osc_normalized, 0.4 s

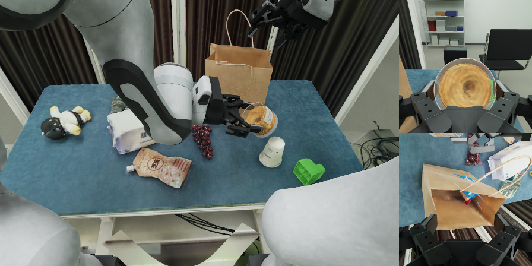R 527 -220 344, 25 39 -89, -8 92 38, 85. L 376 -200 190, 6 -97 -24, -100 -6 1, 81. Camera -132 -22 692, 67 -3 -75, -2 -100 2

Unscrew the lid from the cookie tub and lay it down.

[-0.178, -0.119, -0.023, 0.378, -0.184, 0.184, -1.00, -0.035, -0.051, 0.218, -0.432, -0.034, -0.005, -0.65]
